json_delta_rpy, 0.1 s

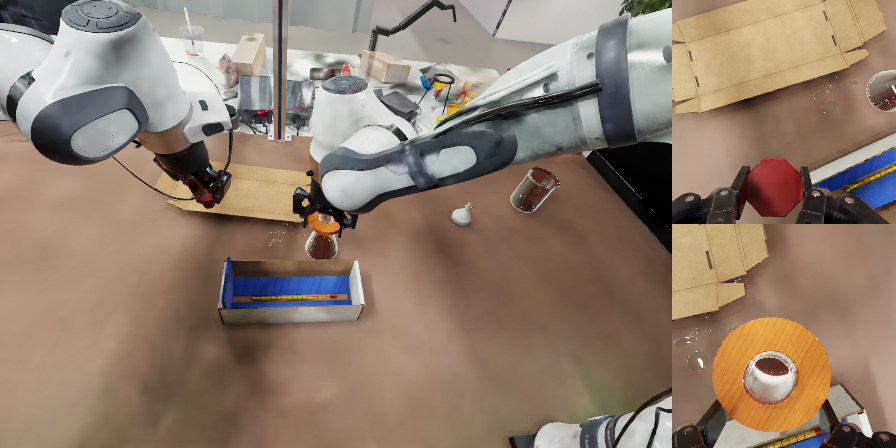R 474 -90 128, 2 -1 -100, -33 -94 1, 77. L 481 148 228, 23 -11 -97, -42 -91 0, 44. Camera 3 2 717, 63 -16 -76, -9 -99 13

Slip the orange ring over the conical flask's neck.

{"right": {"grip": 0.43}, "left": {"grip": 0.05}}
